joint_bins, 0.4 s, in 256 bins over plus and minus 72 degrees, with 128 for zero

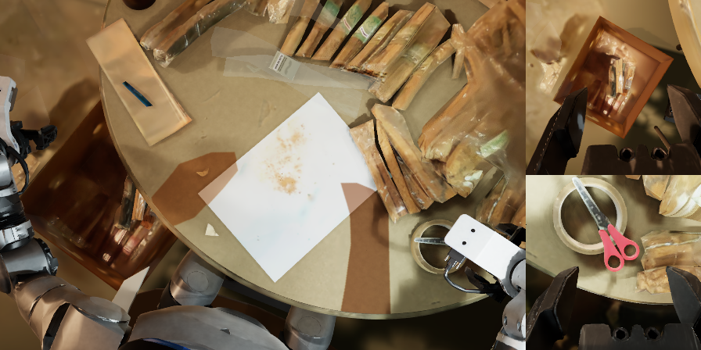R joints -25 -67 11 18 -10 5 78, 290 -327 122, 29 11 -95, 94 -22 26, 74. L joints -6 57 36 15 6 72 -54, 219 441 76, 50 16 -85, 31 -95 0, 68. Camera 148 -12 858, 17 7 -98, 36 -93 0

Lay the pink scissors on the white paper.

102 139 156 160 95 89 117 223 128 128 128 128 128 128 128 206
